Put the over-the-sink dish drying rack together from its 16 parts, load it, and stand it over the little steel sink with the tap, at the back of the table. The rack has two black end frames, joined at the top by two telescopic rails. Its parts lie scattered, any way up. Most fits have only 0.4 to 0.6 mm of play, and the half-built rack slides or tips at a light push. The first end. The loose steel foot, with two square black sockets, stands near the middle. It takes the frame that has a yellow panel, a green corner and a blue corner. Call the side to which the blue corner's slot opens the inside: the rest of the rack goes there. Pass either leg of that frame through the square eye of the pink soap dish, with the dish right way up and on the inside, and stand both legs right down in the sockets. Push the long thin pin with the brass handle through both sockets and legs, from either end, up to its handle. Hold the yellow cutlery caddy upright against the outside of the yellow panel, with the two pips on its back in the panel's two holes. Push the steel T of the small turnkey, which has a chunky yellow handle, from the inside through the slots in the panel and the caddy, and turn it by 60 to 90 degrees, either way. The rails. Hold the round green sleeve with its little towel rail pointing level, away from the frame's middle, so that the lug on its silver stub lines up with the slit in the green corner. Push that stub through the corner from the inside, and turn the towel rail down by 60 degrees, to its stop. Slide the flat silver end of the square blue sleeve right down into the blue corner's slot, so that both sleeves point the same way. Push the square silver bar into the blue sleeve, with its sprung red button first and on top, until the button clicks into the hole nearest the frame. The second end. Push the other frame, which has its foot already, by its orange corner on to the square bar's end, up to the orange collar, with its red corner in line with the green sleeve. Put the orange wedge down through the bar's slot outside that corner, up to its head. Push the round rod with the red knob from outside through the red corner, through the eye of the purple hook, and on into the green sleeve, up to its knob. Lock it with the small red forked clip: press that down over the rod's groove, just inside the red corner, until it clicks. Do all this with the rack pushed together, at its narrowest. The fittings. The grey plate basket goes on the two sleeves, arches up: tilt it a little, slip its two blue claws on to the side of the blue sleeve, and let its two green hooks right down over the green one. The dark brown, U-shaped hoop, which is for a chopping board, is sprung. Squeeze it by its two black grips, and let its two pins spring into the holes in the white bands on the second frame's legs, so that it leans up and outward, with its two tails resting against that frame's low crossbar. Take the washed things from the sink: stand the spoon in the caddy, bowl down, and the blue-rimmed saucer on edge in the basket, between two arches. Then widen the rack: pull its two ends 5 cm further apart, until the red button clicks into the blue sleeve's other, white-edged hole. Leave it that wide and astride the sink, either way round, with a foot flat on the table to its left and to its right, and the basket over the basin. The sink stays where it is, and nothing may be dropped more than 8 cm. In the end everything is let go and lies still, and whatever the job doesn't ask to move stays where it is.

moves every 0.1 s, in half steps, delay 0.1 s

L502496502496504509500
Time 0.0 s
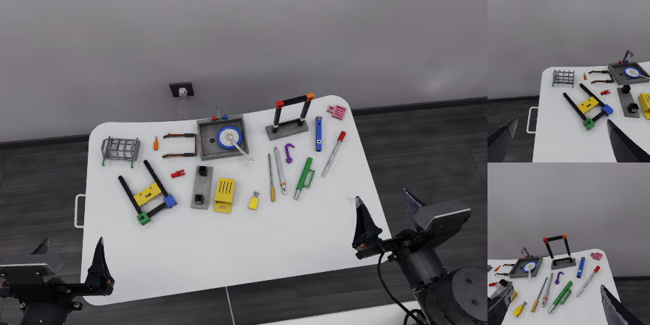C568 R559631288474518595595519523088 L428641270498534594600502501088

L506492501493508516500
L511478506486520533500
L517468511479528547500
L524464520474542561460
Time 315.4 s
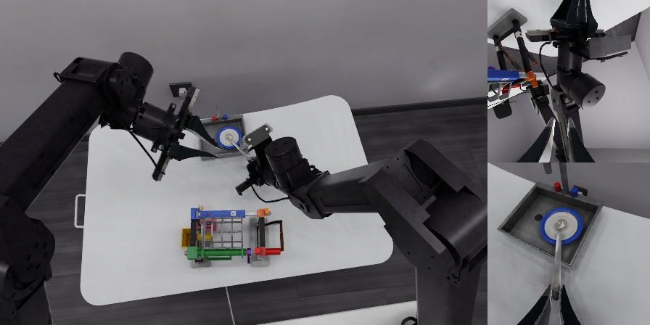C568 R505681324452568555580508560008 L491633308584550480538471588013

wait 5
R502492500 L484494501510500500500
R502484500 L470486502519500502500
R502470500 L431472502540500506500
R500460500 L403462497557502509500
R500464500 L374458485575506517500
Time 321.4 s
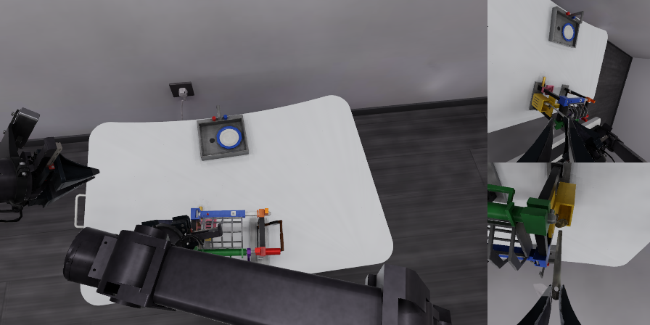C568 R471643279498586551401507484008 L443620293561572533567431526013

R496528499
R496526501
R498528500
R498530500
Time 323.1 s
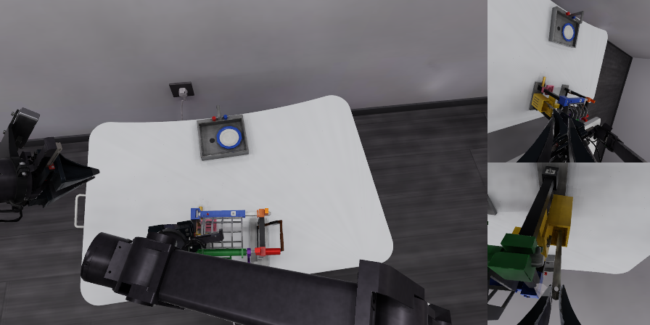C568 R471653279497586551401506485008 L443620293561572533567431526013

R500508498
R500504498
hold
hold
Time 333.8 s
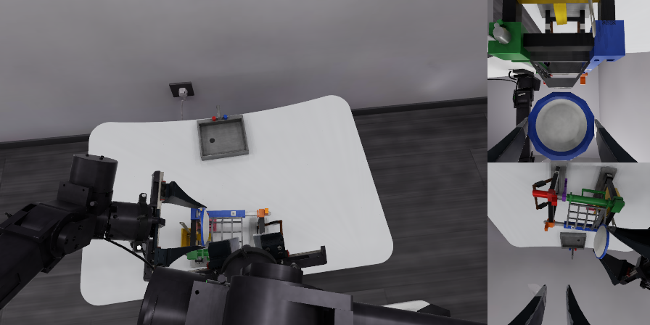C568 R502613267497586551401506485020 L485637275586551502498499600064

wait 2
R502514502496502501500 L500506500498500502490
R505528505494504501500 L498512500
R509554506488508502508 L498520500
R512570508484510503508 L498524502
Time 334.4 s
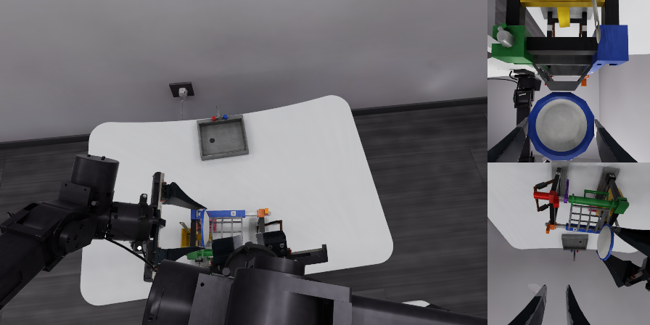C568 R504617269499587549401505488023 L485638274586551501498501600064

R507562507485510505505 L498522502
R507562505485508505500 L499518504
R511568506485508507500 L499520504
R516576507485510505500 L498522502
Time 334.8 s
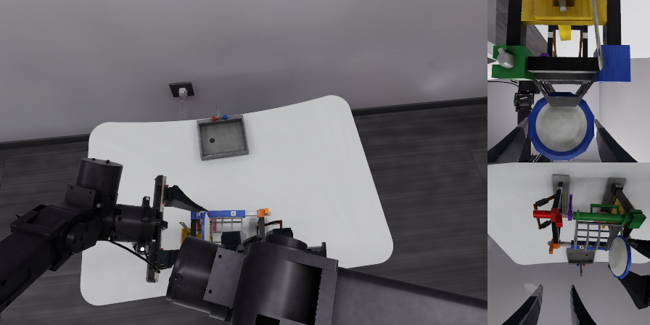C568 R507630270501591541400503495028 L485642274586551501498501600064

R505550503489506504500 L498516502
R503552505491504506500 L499516504
R506566509491504506500 L499520504
R506552507493502504500 L498516502
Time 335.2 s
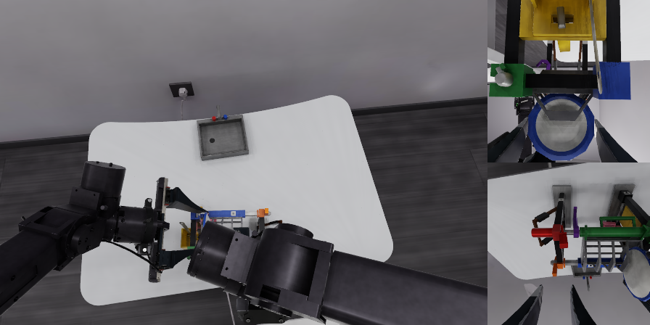C568 R510641272501593536400501500028 L485645274586551501498501600064

R495538507 L498512502
R494542509 L498510502
R498544509 L498508502
R495536507 L498504502
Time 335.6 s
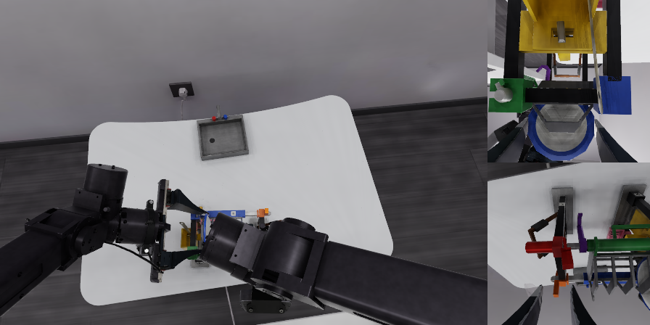C568 R511648275500594535400500500028 L485647274586551501498501600064

R495520503 L498504502
R496512499
R497508496 L500502502502498502514
R499508494 L500502502502498502509
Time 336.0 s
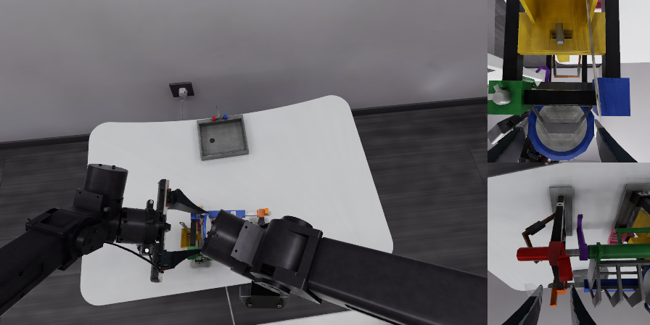C568 R510649275499594535400499500028 L485647275586551501498500600064

R499508494 L498502502500498502507
R499508494
R497506496
hold
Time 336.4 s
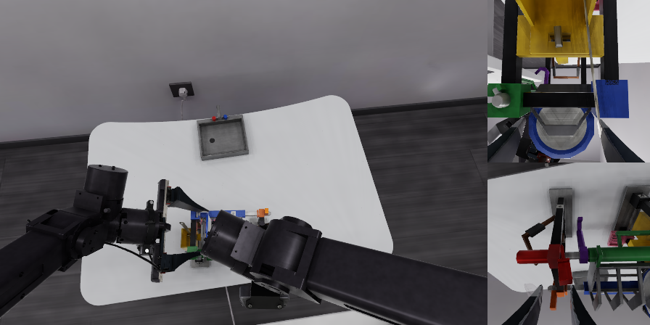C568 R510650275499594534400499500028 L485648275586552502498500600072

hold
hold
L489492498
L479486498
L467480499
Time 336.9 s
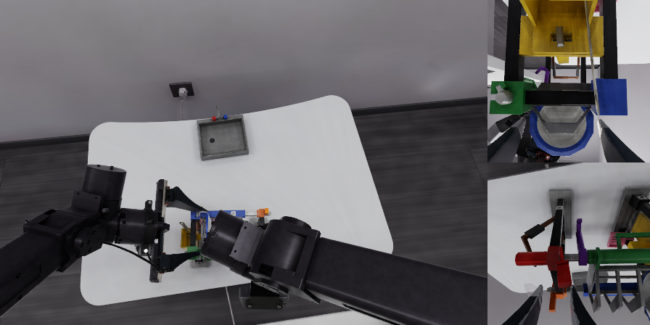C568 R510650275499594534400500499028 L483646275585553503496500600072

L462478495
L458490494499506494516
L458504494498508492516
L456530493499506484510
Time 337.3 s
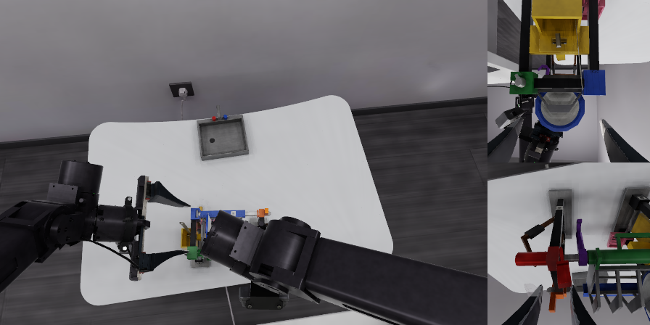C568 R510650275499594534400500499028 L475645276585552502497501600086

L458546492500506480500
L468540494502504479500
L482536493504502481500
L491534496504500479500
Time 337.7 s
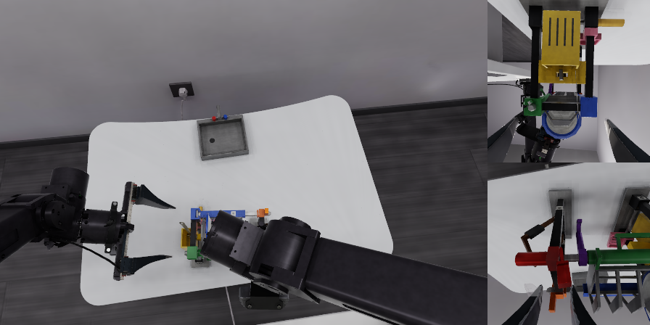C568 R510650275499594534400500499028 L468653275590544501498501600087

L497526495503500483500
L510514498504500489500
L522508498502500491500
L520506498499500494500
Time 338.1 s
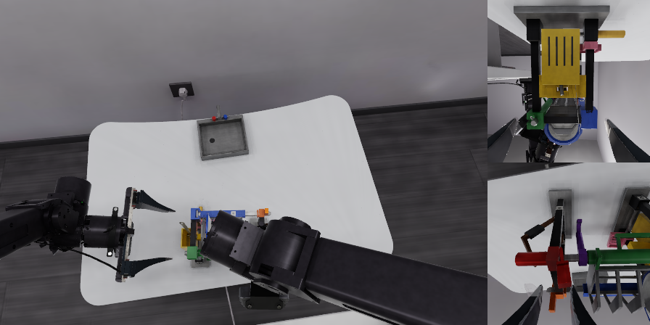C568 R510650275499594534400500499028 L468658275592539502498499600087

L518504498497498495500
L516502499
L518502498
L516500499
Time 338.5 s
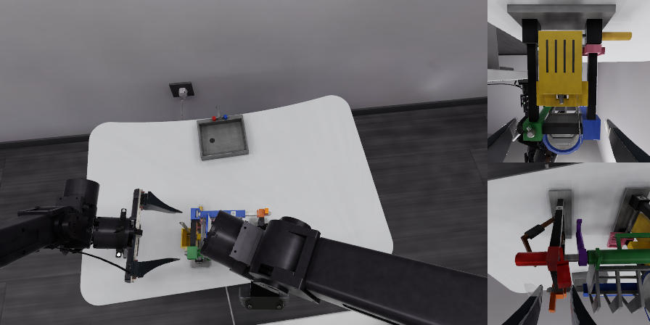C568 R510650275499594534400500499028 L471659275592538503497500600087

L516500499
L516500499
L512500498
L505498497
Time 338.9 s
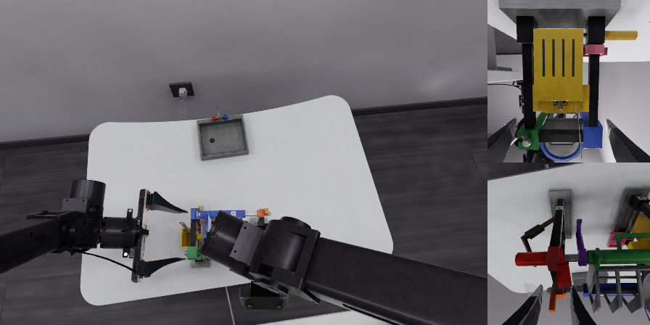C568 R510650275499594534400500499028 L473660275593538503497500600087

L504498497
L504498497
L504498497
L501498496
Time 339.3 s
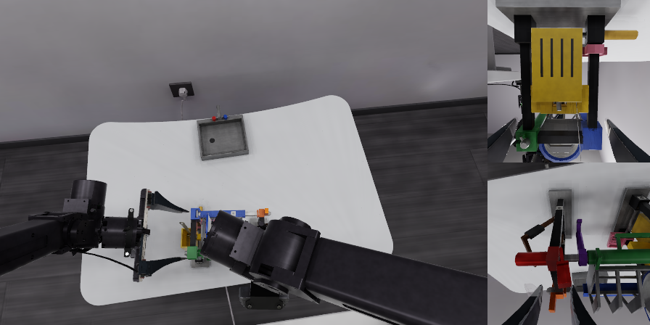C568 R510650275499594534400500499028 L474660275593538503497500600087

L501498496
L502496498
hold
hold
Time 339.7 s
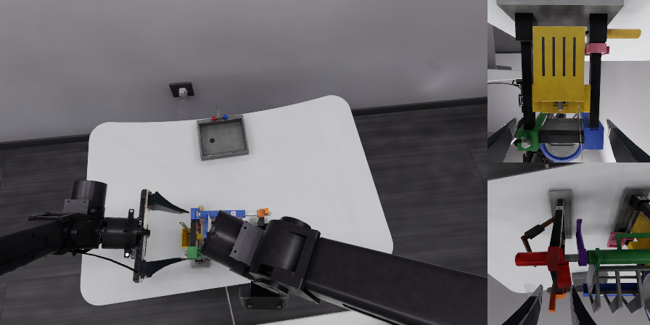C568 R510650275499594534400500499028 L474660275593537503497500600087

hold
hold
R500504502 L504502499
R501510504 L508502498
R501514506 L510504500
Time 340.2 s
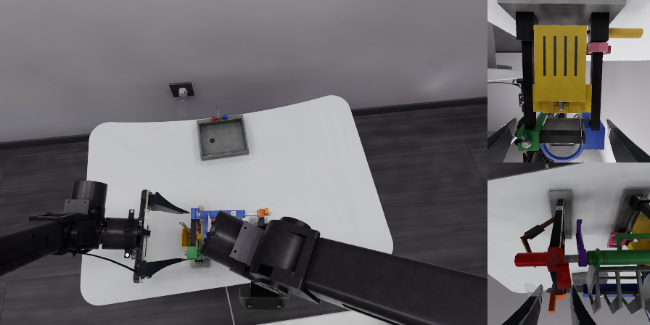C568 R510651275499594534400500499028 L474660274593536502497501600087

R501514506 L511504502
R499510506 L507502505
R499510506 L509504502
R499512506 L511506502
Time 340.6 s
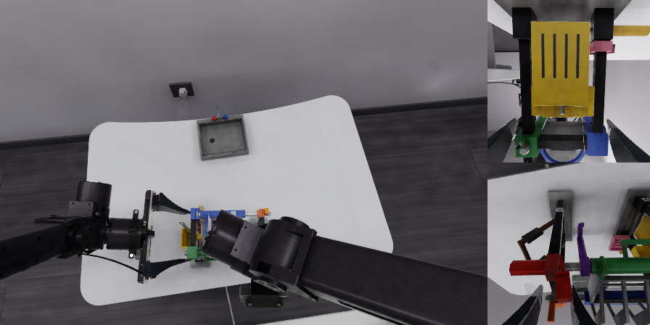C568 R510653276499594534400500499028 L476660275593536502497500600087

R501508504 L511508502
L509508504
L505508503
L503508504
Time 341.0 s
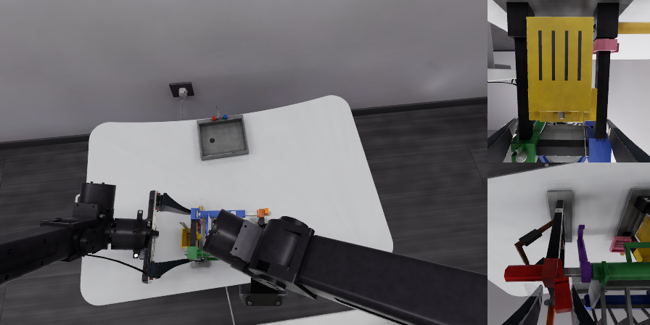C568 R510655276499594534400500499028 L478660274593535502497501600087

L500506502
L498506502
L498506502
L498506502
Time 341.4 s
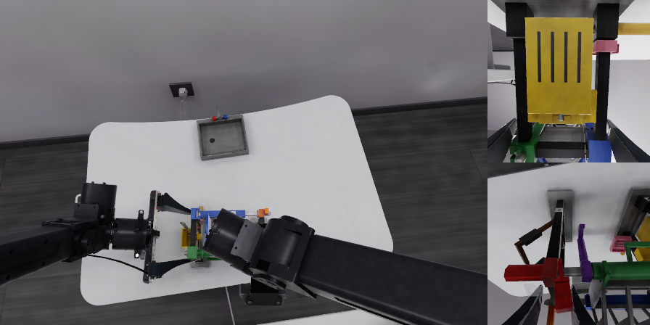C568 R510655276499594534400500499028 L478661275593536502497501600087

R500498502500500500472 L498504502502500502460
R500498500500500500472 L498502502502500502460
R500500500500500500485 L500502500502500502460
R500500500500500500491 L500502500502500502460
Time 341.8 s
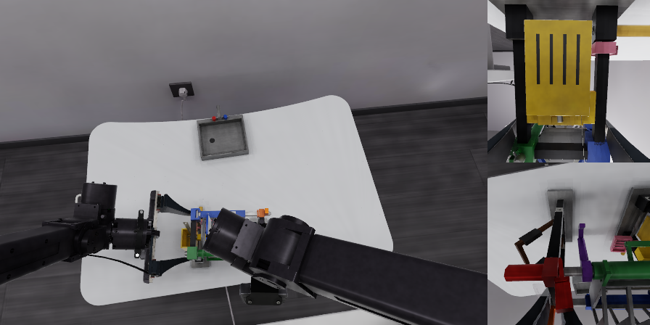C568 R510655276499594534400500499010 L478661275593536502497501600082

R500498500500500500491 L500502502502500502460
R500498500500500500491
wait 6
R500492500 L498496500
R500486500 L498488500
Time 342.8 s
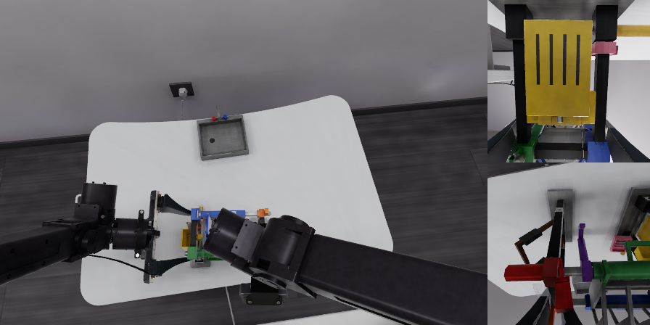C568 R510655276500594533400500499010 L478661275593536502497500600082

R502486502 L494488501
R503488505 L492488500
R506488509 L490488502
R510490510506500499491 L488488502
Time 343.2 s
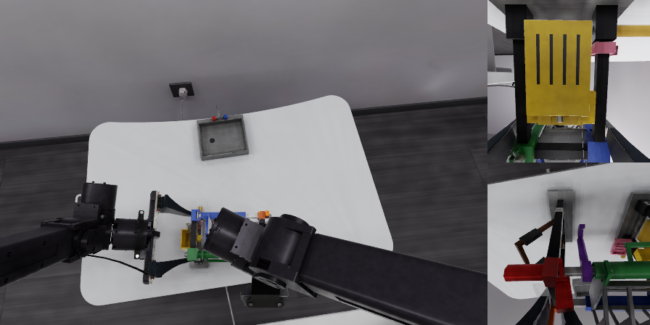C568 R510654275499595531400499499010 L478661274592538502498499600082

R515490511508502498491 L486488503
R518492511507502496491 L486488503
R523492512507502496491 L486486503
R519492512507502496491 L489486504499500494490
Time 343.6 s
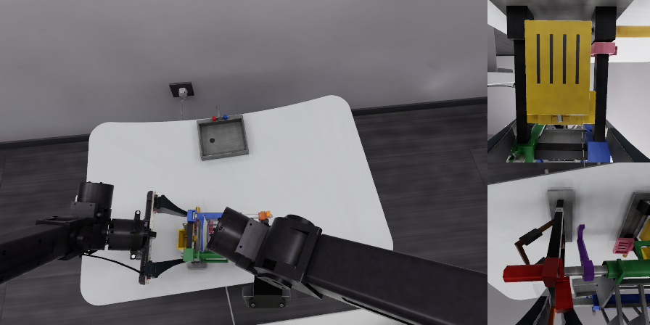C568 R512654275498595531400499499010 L476661274592539502498500600082

R515492513507502496491 L491484504499500494490
R515492511507502496491 L490484502498500492490
R517492511507500496491 L490484502498498492490
R517492511508500498491 L490484502498498492490
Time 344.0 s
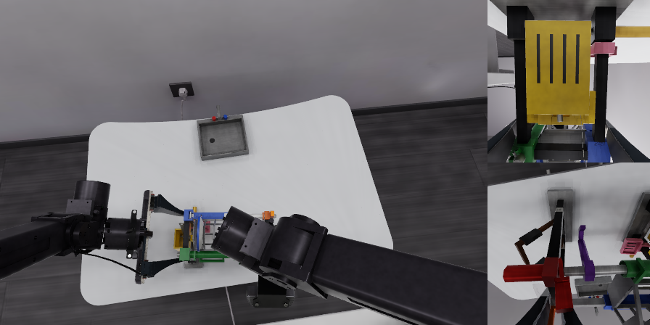C568 R513654275499595531400499499010 L474660274592540502499499600082

R517494513507502496491 L490484502498498492490
R517494511507502496491 L490482502498498492490
R515494511507502496491 L492482502498500490490
R515492511508500498491 L492482502498500490490
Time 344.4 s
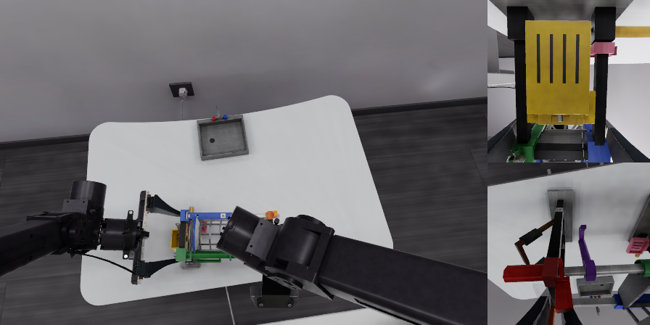C568 R514654275499595531400499499010 L473661274592540502498499600082

R513492512508502498491 L496482503498498490490
R509492513508502498491 L498482502498498490490
R507494513507502496491 L500482502498498490490
R507494513505502497491 L500480502498498490490
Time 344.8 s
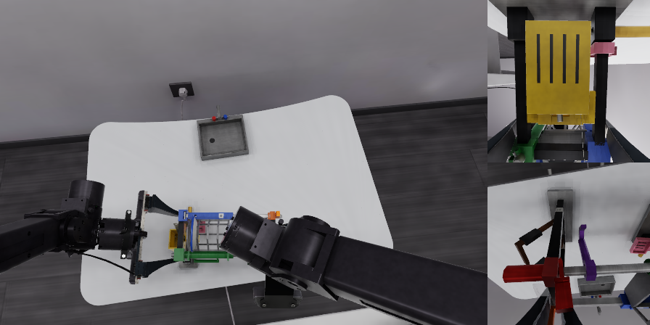C568 R515654275498595531400499499010 L472661274592540502499499600082

R507494513507502496491 L500480502498498490490
R506494511507502496491 L500482502498498490490
R506494511505502497491 L502482502498498490490
R506494509 L502482502498500490490
R501496506 L504482501498500490490
L506484499498500490490
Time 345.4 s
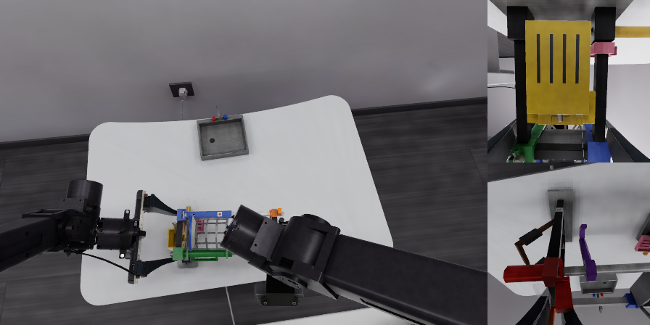C568 R516653276500594533400500499010 L471660274592540502498500600082

L506488499498500492490
L504490499499500494490
L504492499
L504494499
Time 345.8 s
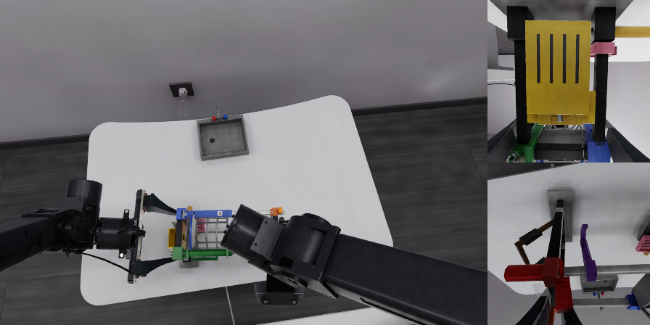C568 R516653276501594534400501499010 L472659274593538502497500600082

L502496500
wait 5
R496500499 L502500500
R496500499 L504500499
R496500499
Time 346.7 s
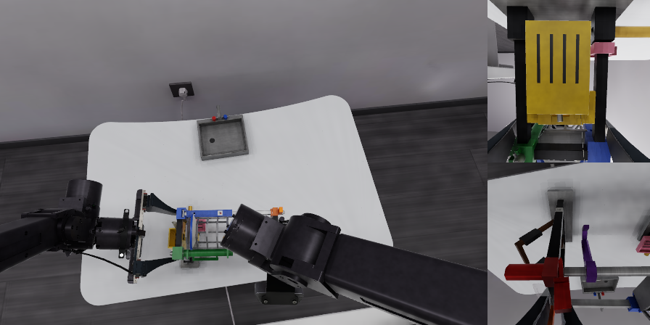C568 R516653276501594534400501500010 L472659275593537502497500600082

R496500499
R496500499
R496502499
R498502498
hold
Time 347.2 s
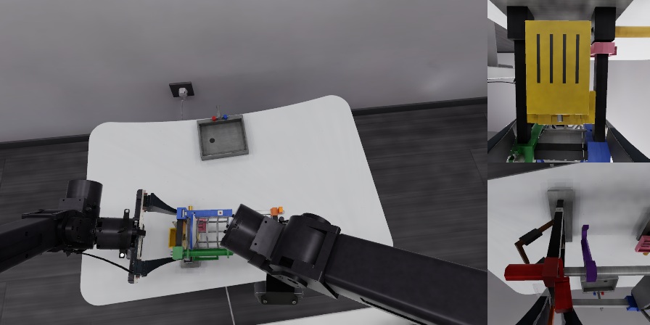C568 R516653276500594534400501500010 L472659274593537502497500600082

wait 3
R498488498 L500488500
R500476498 L500474500
R498470502 L501470504
R499470506 L500474508
